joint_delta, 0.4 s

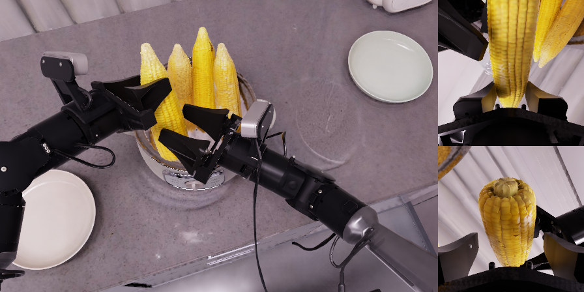R joints 22 88 -52 -36 -44 65, 389 -44 253, 69 71 10, -63 54 55, 76. L joints -21 108 -111 -57 48 27, 438 -21 302, 45 -84 -30, 65 54 -53, 43. Camera 146 -22 770, 34 -12 -93, -31 -95 1

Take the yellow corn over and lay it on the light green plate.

R517537455513515491460 L500500500500500500457
